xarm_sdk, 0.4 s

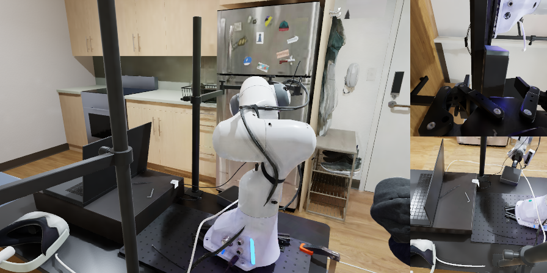R 148 -314 7, 29 96 -6, 2 5 100, 87. Camera -149 623 574, 43 -85 -30, -89 -45 0
arm.set_servo_cartesian([148.0, -313.9, 7.5, 93.3, -0.2, 163.2])
arm.set_gripper_position(850)

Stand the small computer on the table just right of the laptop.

arm.set_servo_cartesian([146.7, -314.5, 8.6, 92.6, -0.1, 163.0])
